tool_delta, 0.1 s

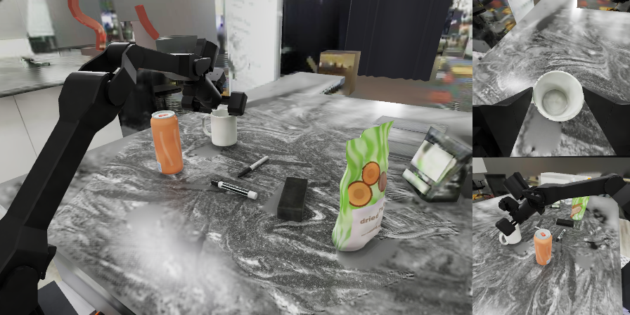R -51 267 829, 28 67 69, 93 0 -38, 74. Camera 373, -1 45 89, 100 3 0

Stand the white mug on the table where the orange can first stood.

R517499485500502500459
